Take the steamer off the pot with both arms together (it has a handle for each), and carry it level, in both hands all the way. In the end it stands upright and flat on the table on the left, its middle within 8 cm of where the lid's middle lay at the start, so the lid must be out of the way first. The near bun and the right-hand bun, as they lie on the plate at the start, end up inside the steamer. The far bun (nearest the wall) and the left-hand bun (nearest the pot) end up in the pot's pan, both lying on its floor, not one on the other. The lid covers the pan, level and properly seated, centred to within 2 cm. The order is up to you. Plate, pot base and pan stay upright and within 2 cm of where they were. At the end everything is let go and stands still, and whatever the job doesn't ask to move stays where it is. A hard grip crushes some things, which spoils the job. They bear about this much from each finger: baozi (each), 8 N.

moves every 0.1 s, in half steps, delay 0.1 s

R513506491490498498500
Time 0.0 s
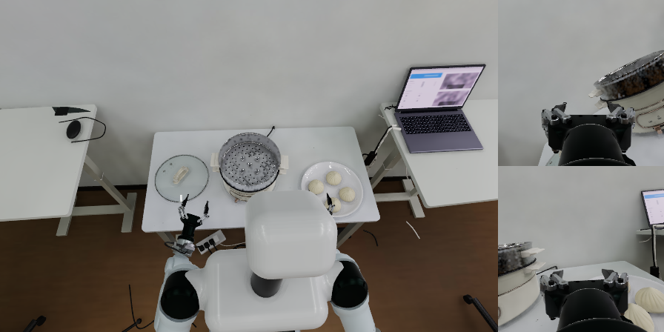C560 R578809393500510599600509499084e592772234 L442793381519496598588545485083e429772220

R529512481480494496500
R551514467468488492500
R564518457457486488500
R571516453454484485500
R571516453454482485500
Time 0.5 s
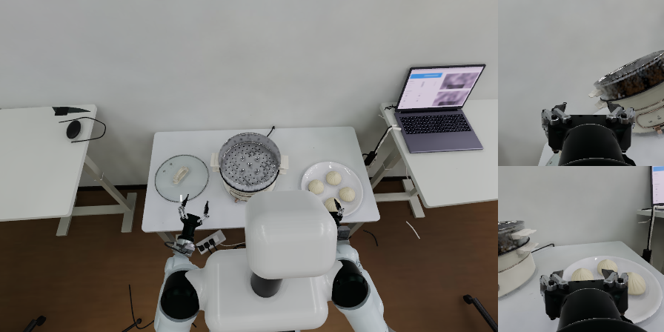C560 R588815386494538592600506504084e604762231 L442793381519496598588545485083e429772220

R565524465452482487500
R556528475452482487500
R540530496455482487500
R529536511458484487500
R516528526469488490500e583456608
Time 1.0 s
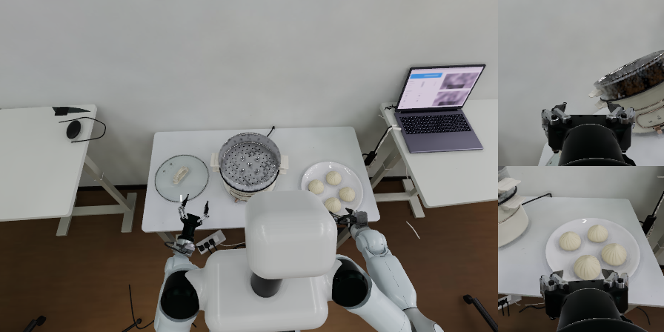C560 R602825378488575565599502517084e624747239 L442793381519496598588545485083e429772220

R506522533479490492500e573448606
R503514519488490492500
R504500510497496494500
hold
R496500498
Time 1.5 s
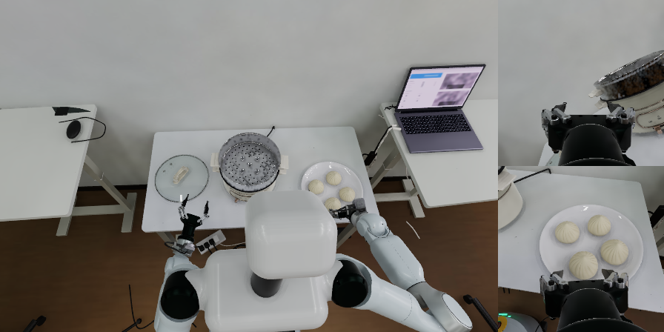C560 R603828382488583554598499522084e635741256 L442793381519496598588545485083e429772220

hold
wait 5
R501516513
R499532525
R503540536e521488562
R503538541e524484568
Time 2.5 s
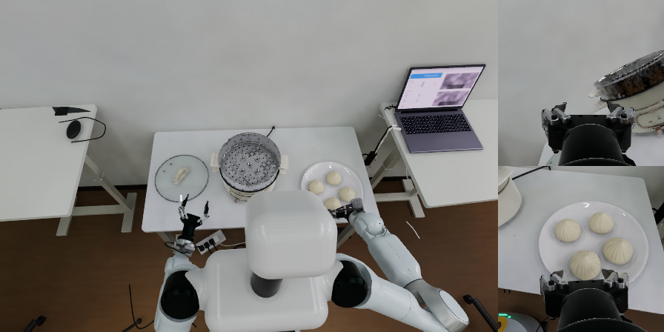C560 R601834385487583554598501521084e635743260 L442793381519496598588545485083e429772220

R507534534
R503528533
R500524530e501510534
R498524524e504504534
R504510516500498500495
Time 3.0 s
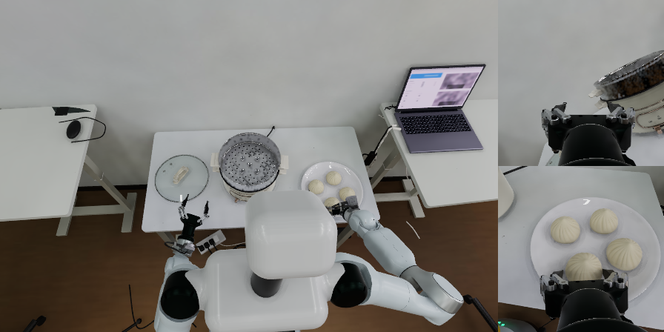C560 R601843391488584553597500522084e637743270 L442793381519496598588545485083e429772220

R504498510501500499495
R505496506501500499494
R501500501500500500494
R501500501500500500494
R503500500500500500494
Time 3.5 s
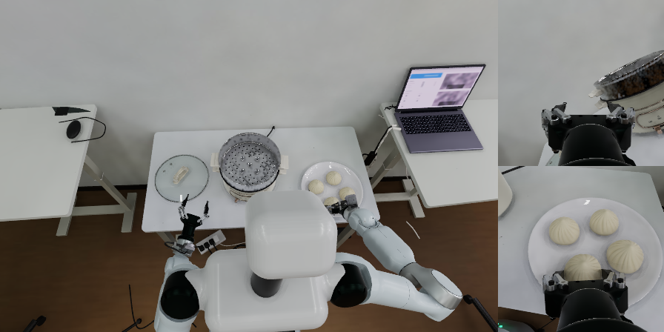C560 R601843392488583554597500522076e637743272 L442793381519496598588545485083e429772220

R503500500500500500494
R503500500500500500494
R503500500500500500494
R501500499500500500494
R501500499500500500494
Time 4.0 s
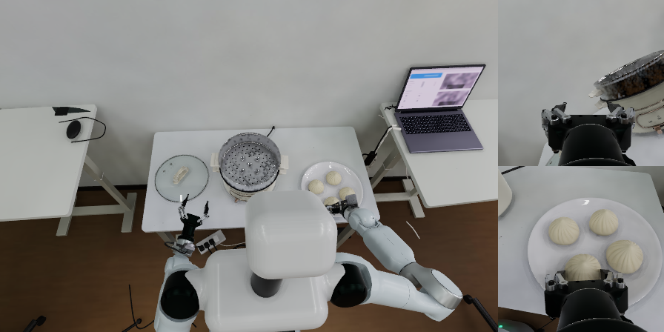C560 R602843392488583554597500523071e637743272 L442793381519496598588545485083e429772220

R500500500500500500495
R500500500500500500507
R499474501
R499448501
R490408507501494499500
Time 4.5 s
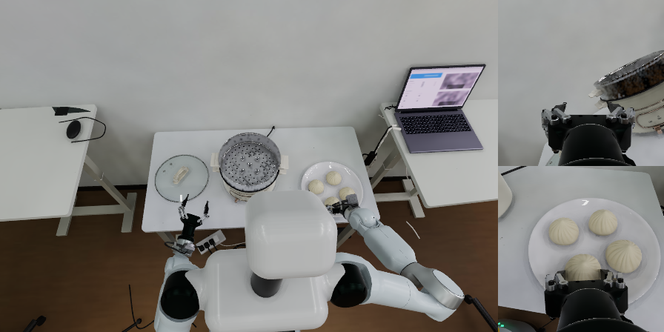C560 R602840392488584553598501522070e639740273 L442793381519496598588545485083e429772220

R481388506500490497500e541370539
R471372513500486497500e539348554
R467370511499482493500
R440386517500484494500
R416400523500488500500
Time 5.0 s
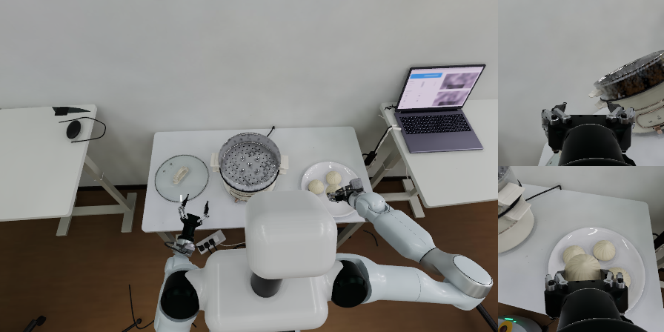C560 R595811396484584552596500529070e644716280 L442793381519496598588545485083e429772220

R398414537501486499500e497368615
R389420551503484497500
R384440542499480493500
R381444542499482493500
R374452540500484494500
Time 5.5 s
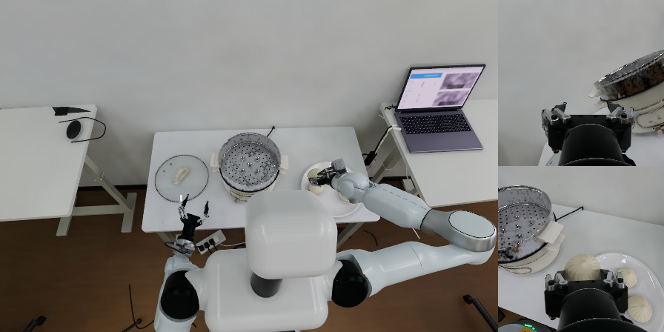C560 R569791406478583551593502537070e640690305 L442793381519496598588545485083e429772220

R371456546502484496500
R368470545499484496500
R368480548500484497500
R365494548502484496500
R364504547500486497500
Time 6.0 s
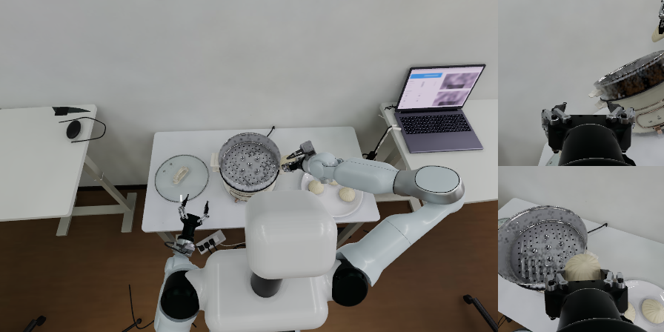C560 R538782418473583549588501547070e621675332 L442793381519496598588545485083e429772220

R361506547500486497500
R362508548500486497500
R361508547501486499500
R361508544500486500500
R371526540499486499500
